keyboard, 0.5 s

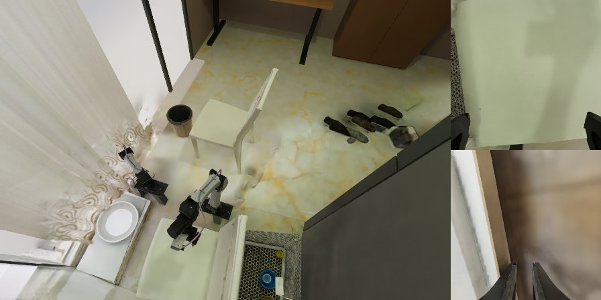R -711 1789 627, -35 79 -50, 36 61 71, 12. L -205 1171 172, -14 89 -44, -94 1 33, 90. Camera 1812, 0 85 52, 100 0 0

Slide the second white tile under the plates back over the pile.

R> a1 f6 s7
